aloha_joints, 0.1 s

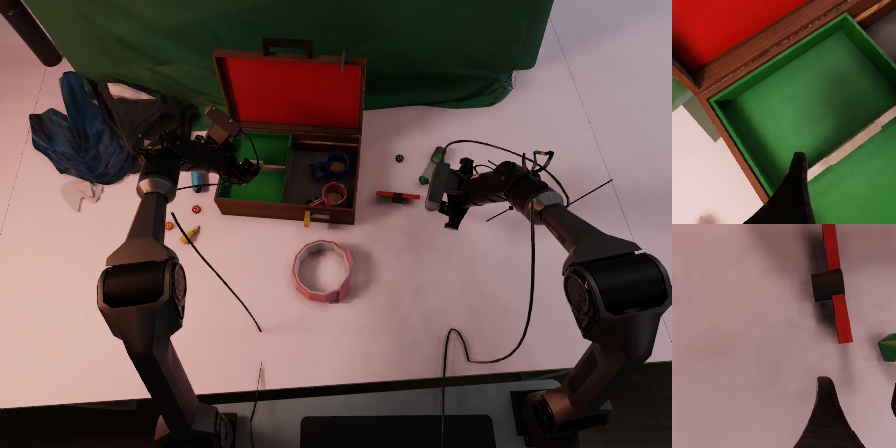R joints 8 110 -70 36 33 -95, 430 -172 68, 38 36 -85, 91 -32 27, 39. L joints 6 123 -100 -34 51 66, 525 235 113, 43 -40 -81, -70 -71 -1, 65. Camera -2 56 903, 42 -1 -91, -7 -100 -2
[0.113, 2.140, -1.749, -0.593, 0.889, 1.158, 0.65, 0.138, 1.921, -1.217, 0.628, 0.583, -1.655, 0.39]

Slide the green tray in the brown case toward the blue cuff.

[0.111, 2.134, -1.751, -0.588, 0.909, 1.153, 0.66, 0.151, 1.963, -1.267, 0.653, 0.616, -1.731, 0.39]
